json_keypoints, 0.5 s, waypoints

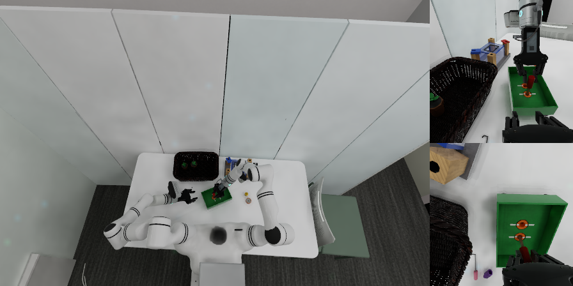R 289 16 91, -22 44 -87, -89 -46 -1, 17. L 272 144 111, 32 -71 -62, -91 -41 -1, 32. Camera -141 22 1462, 50 1 -86, 3 -100 1
{"right": {"points": [316.0, -37.2, 195.0, 305.3, 24.6, 91.0, 272.8, 7.6, 90.8]}, "left": {"points": [233.1, 229.8, 186.3, 248.4, 133.8, 111.3, 295.4, 154.8, 111.7]}}

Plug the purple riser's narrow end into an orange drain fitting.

{"right": {"points": [318.9, -33.6, 192.4, 294.3, 21.8, 88.4, 277.5, 10.9, 88.5]}, "left": {"points": [233.1, 229.9, 186.1, 248.4, 133.9, 111.2, 295.0, 154.7, 111.5]}}
